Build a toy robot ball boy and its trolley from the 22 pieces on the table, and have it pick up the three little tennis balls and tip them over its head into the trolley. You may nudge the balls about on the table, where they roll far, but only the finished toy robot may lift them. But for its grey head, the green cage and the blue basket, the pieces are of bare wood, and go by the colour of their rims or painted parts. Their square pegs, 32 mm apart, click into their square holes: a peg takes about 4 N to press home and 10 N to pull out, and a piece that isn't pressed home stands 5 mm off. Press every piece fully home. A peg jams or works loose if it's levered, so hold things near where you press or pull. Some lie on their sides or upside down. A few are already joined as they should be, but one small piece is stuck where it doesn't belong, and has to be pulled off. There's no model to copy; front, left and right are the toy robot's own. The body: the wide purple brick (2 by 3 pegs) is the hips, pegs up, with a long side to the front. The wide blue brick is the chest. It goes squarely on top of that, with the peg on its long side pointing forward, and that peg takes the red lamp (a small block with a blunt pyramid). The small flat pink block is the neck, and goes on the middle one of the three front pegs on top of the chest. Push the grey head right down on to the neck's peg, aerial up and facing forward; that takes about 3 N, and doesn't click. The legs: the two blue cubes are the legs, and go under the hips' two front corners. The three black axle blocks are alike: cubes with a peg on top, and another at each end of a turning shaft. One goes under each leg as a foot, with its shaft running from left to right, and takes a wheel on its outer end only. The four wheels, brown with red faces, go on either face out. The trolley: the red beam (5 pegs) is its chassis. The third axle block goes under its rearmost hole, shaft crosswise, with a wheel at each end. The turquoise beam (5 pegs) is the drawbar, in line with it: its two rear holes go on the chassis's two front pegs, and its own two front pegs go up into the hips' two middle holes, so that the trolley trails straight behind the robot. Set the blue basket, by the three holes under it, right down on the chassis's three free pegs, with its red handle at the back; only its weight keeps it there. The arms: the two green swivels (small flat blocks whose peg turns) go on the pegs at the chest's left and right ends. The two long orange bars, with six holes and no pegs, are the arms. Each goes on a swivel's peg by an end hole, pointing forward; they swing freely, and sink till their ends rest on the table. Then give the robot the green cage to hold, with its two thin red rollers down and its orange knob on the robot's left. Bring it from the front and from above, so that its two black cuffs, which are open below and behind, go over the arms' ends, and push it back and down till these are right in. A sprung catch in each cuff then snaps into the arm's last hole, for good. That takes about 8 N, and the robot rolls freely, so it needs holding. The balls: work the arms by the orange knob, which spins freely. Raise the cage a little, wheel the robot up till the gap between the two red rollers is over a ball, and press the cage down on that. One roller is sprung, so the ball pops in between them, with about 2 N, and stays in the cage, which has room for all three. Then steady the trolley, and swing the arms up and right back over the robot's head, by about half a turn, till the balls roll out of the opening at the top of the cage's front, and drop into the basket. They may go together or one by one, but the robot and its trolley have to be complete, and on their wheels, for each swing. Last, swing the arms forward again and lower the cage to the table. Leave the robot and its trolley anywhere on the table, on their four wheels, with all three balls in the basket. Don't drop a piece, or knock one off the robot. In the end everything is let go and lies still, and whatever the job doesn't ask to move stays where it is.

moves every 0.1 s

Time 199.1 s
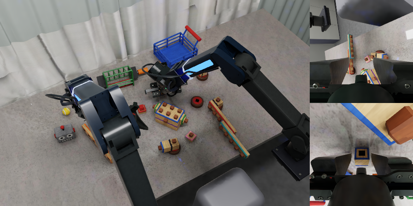C554 R505754451489587548402498481045 L490698371580560496440578484045

R499503501
R498501500
R498500500500499501460
R498500500499499501460
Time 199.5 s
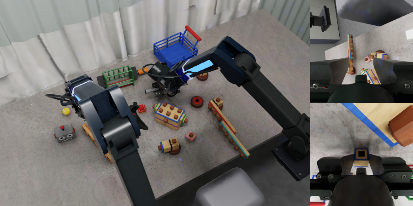C554 R505755451489587548402498481031 L490698371580560496440578484045

R498500500499499500469
R498500500499499500470
R499501499500499500470
hold
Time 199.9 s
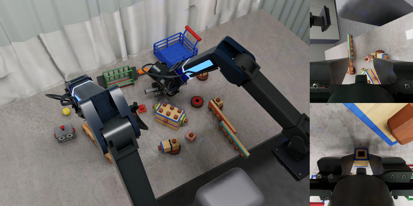C554 R504755452488587548402497481031 L490698371580560496440578484045

hold
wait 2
R499488498499499500490 L499502504500499498500
R499477497499498500490 L498504508501498497500
R497470495498494499490 L498505509501498495500
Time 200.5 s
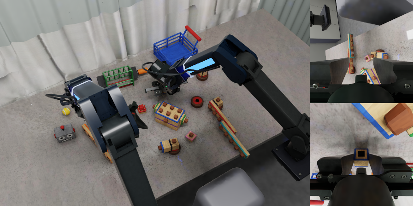C554 R504750451487588546402497478031 L490699372581559496441579484045

R494469494498491499490 L497504509502497495500
R493476488497486498490 L497504509501497495500
R492480485496483497490 L497505509501497495500
R491482483495481497490 L497505509502497495500
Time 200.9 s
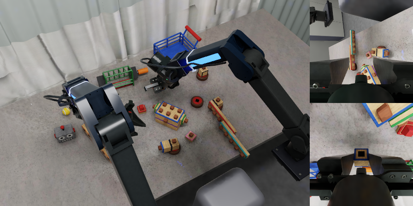C554 R502742446482590539408498462031 L488701375583555499446582483045

R491483482495480498490 L497505509502497495500
R491481482496479499490 L497505509502497495500
R491482481497479499490 L497506508501497495500
R491484481497479500490 L496506508501497495500
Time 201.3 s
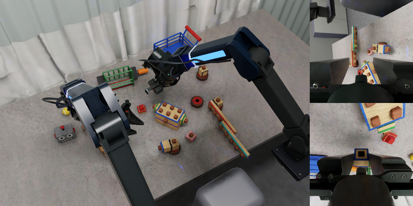C554 R500736439474592528420496440031 L487704378586551502450585483045

R492487480497479500490 L496505509501497495500
R492489481497479501490 L496505509502497495500
R492491480498478501490 L497506508502496495500
R492493480498478502490 L496507507502496495500
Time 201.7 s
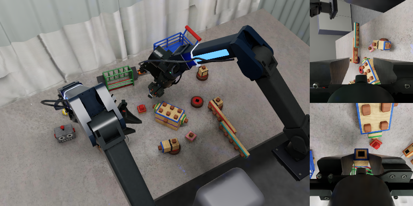C554 R499733433467593517439493421031 L485706381588547506455588483045

R491493480498478503490 L496507508502497495500
R491492480498479504490 L496507509502497495500
R492491479499479504490 L497506508501496495500
R492490479499479505490 L496507507501496495500
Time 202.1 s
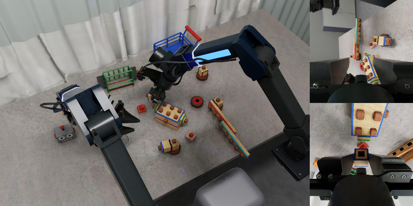C554 R498732426461592505461488409031 L484709384590542510460590483045

R492490479499478505490 L496507507501496496500
R492489480499478506490 L496507506501496496500
R493489479499479507490 L496507507502497496500
R493489478499479507490 L496508507502497496500
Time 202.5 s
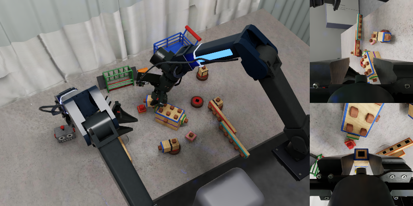C554 R497730419456589492487485402031 L482712386591539513463592484045

R492488478500479508490 L497508506502497496500
R493487478500479509490 L498507506502496496500
R494487478500479509490 L498507506502496497500
R494488479500480510490 L498507506502497497500
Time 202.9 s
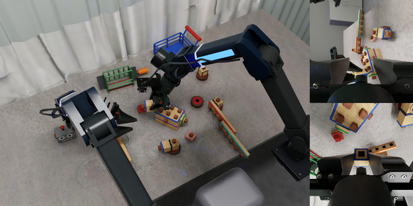C554 R496728412451585480513484402031 L481714388592535517467593484045

R494489479501480511490 L498507505501497497500
R494492479501480512490 L500507504501497497500
R494495479501480512490 L501506505501497498500
R495497479500480512490 L502507505500498498500
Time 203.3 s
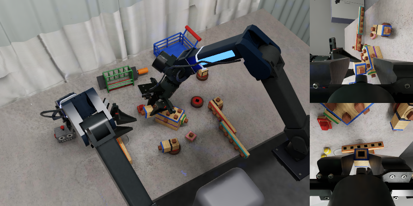C554 R495727406447579469538489408031 L481716390592533519469594485045

R495499479500481512490 L503507503499498497500
R497499485500488509490 L503505502
R497498486500489508490 L502503502
R497497487500489509490 L503503503
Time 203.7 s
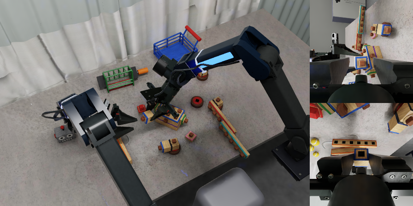C554 R495728402445573461553494415031 L482717390593532520471594484045

R497498485500488509490 L503504502
R498499489499492506490 L503504502
R499498490499493506490 L502504501500498498500
R499497490499493506490 L502503501
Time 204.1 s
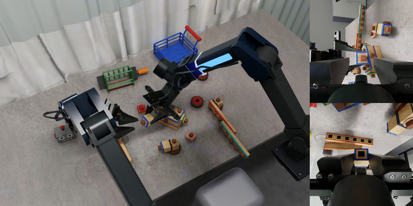C554 R495729399444570456561499421031 L482718391593532521471594484045

R499497489499492507490 L503503502
R499497489499492507490 L503503502
R499498490499493506490 L503503501
R499497493499495504490 L501503501
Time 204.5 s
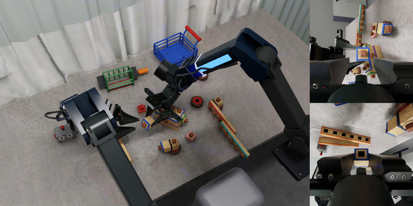C554 R495729397443566452567504426031 L483718391593531521471595485045

R499497495499497502490 L501502501
R499497495 L501502501
R499497495 L501502501
R500497496
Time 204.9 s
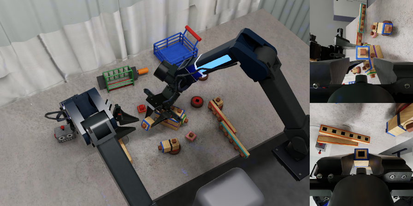C554 R495729396443566451568504427031 L483719391593531521472595484045

R500497498
R500498499
hold
hold
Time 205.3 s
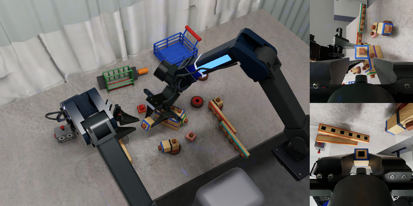C554 R495729396443565450568504427031 L483719391593531522473595484045

hold
L505502501
L510504501501499500500
L513505503
L512503505
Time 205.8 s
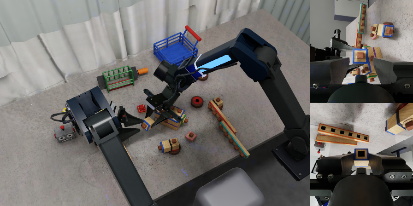C554 R495729396443565450569504427031 L487721392593530522473595483045

L507501505
L505500504
L505500503
L506501503
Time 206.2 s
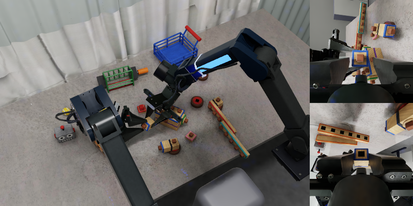C554 R495729396443565450569504427031 L490722392593530522473595484045

L505500503
L505500503
L506500504
L504500503
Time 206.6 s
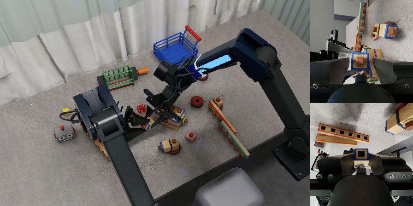C554 R495729396443565450569504427031 L493723393593530522473595484045

L501499502
L499498502
L499498502501500500460
L499498501501500501460
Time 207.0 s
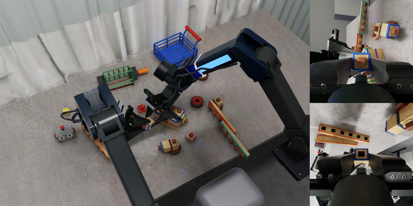C554 R495729396443565450568504427031 L493723394593529523474595484031

L499499500501500501469
L498500500500500501470
L499501500500500501470
hold
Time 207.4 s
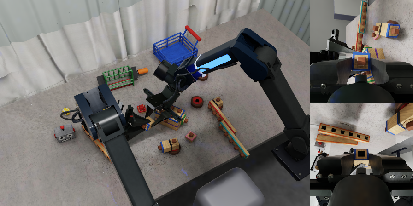C554 R494729396443565450569504427031 L493722394593530523473595484031

hold
hold
hold
R500501499499500500516
R500501499499500500516
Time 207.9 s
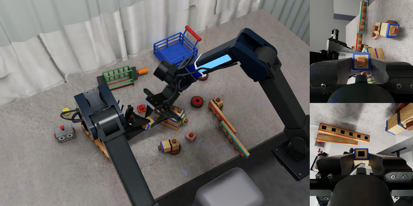C554 R494728396443565449569504428038 L493723394592531523472595484031

R500500499499500500513
R500502501 L501498500
R500502501 L501498500
R500502501 L501498500
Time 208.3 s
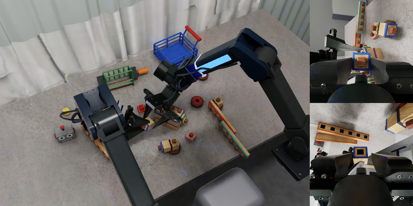C554 R494728396443564449569504428045 L493723394592531523472595484031

L501498500
R507495509501502499500 L501498501
R515488516501503498500
R518488524501507496500
